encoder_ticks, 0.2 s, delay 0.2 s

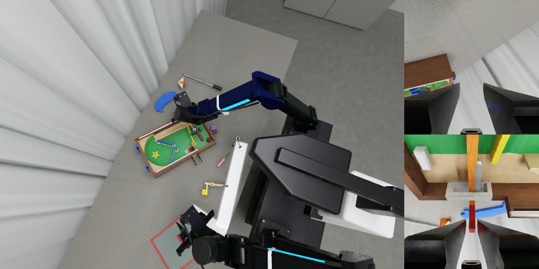R joints 21 138 95 -16 35 51, 534 -128 77, 57 -34 -75, 60 80 10, 16. L joints 18 67 30 -2 14 46, 326 313 218, 77 0 -64, 36 82 44, 30. Camera 303 190 962, 11 -26 -96, -92 -39 0
2292,3623,3126,1870,2443,2626,16,2251,2809,2386,2020,2212,2573,30

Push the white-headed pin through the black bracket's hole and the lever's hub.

2290,3512,3045,1803,2378,2534,15,2251,2809,2386,2020,2212,2573,30
